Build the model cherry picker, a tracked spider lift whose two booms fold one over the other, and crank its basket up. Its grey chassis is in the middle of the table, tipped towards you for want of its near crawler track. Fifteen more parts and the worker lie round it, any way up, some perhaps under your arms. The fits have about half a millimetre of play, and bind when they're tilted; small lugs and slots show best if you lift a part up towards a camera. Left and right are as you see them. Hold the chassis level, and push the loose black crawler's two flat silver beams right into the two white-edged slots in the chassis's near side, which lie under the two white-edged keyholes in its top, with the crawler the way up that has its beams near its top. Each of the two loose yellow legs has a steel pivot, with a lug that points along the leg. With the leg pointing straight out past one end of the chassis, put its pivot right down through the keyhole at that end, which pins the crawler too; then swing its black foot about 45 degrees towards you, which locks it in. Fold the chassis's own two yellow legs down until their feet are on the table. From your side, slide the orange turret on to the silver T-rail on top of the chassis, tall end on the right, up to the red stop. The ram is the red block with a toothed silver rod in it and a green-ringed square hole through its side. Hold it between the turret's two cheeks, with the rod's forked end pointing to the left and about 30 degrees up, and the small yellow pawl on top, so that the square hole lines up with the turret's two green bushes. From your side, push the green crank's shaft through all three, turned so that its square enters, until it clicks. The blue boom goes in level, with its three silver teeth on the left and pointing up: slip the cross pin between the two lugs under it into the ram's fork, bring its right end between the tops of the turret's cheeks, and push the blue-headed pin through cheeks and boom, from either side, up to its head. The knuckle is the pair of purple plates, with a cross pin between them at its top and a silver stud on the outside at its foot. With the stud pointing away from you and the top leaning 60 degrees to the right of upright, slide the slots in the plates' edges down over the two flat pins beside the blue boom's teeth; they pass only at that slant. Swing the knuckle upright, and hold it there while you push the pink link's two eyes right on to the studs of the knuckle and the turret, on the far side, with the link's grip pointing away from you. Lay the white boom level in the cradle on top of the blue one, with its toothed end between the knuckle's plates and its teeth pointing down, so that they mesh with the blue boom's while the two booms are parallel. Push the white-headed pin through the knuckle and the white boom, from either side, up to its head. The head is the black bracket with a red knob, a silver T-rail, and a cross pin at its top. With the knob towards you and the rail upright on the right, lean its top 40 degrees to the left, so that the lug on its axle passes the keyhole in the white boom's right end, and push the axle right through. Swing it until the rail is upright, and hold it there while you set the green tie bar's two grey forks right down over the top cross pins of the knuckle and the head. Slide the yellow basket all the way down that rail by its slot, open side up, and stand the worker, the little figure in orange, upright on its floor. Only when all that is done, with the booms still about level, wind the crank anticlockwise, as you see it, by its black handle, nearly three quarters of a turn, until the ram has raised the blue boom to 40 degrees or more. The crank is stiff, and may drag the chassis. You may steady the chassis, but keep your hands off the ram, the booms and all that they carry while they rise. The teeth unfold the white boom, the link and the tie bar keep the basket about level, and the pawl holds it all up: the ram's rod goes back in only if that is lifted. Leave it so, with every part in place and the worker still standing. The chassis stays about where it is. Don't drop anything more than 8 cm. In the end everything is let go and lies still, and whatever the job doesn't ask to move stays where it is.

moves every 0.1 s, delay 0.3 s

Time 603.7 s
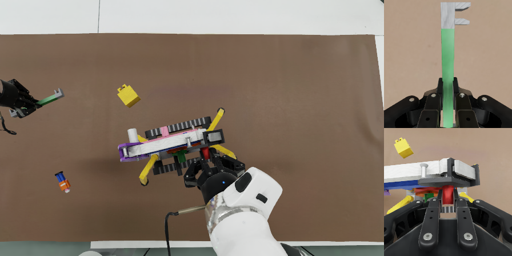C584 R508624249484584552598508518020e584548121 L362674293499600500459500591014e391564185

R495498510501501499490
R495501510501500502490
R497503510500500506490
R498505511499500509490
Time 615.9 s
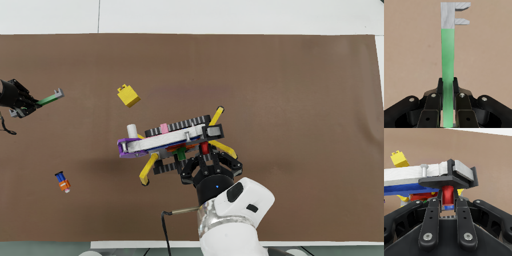C584 R508623253490577563599501515021e580550118 L362674293499600500459500591014e391564185

R500503508497500503490
R500503508497500503490
R500503508497500503490
R502502504498500503490
R503500500499501504490
R505499496500501504490
R507498493501501505490
R503495493501501506490
R499492495501501506490
R494495497502501501490
R489498498503501497490
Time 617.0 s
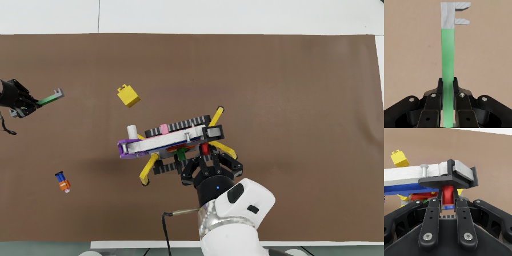C584 R508623252489577563599501515021e580550118 L362674293499600500459500591014e391564185

R490504499504501494490
R492510501504501493490
R498512503502500499490
R504514504499500505490
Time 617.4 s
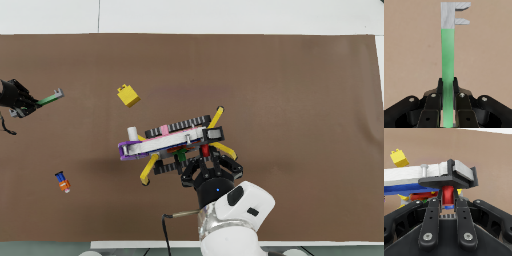C584 R508624251492576564599498514021e579550117 L362674293499600500459500591014e391564185

R510510505497500511490
R515506507496500516490
R514499507496500514490
R513492508496500510490
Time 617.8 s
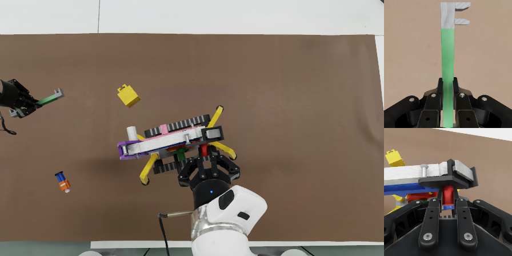C584 R508624252494574566599496514021e578551116 L362674293499600500459500591014e391564185

R507488509498501501490
R502485509500502495490
R495487508502502491490
R490490508503502489490
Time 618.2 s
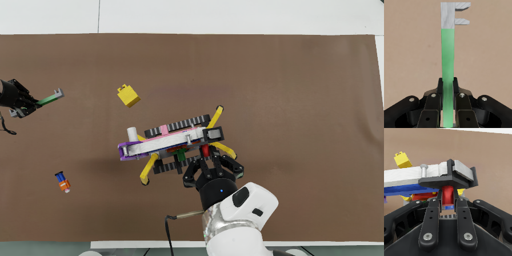C584 R508624251486576564599505516021e580550117 L362674293499600500459500591014e391564185

R489498508503501495490
R488505507502501502490
R493510506500500509490
R497513505499499512490
